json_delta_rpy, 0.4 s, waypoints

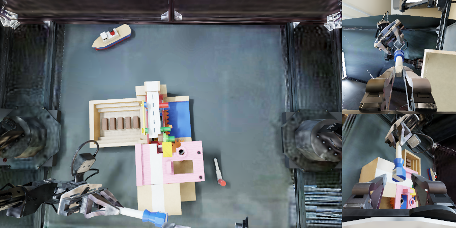R -204 -5 248, 42 69 -59, 73 12 67, 47. L -172 128 188, -11 -95 29, -5 -28 -96, 11. Camera 0 1 699, 12 0 -99, 1 -100 0

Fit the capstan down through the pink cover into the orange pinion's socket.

{"right": {"position": {"x": 4.4, "y": -0.2, "z": -5.5}, "rotation": {"roll": -0.3, "pitch": -0.3, "yaw": -0.7}, "grip": 0.78}, "left": {"position": {"x": 0.0, "y": 0.0, "z": -0.2}, "rotation": {"roll": 0.0, "pitch": 0.1, "yaw": 0.0}, "grip": 0.00}}
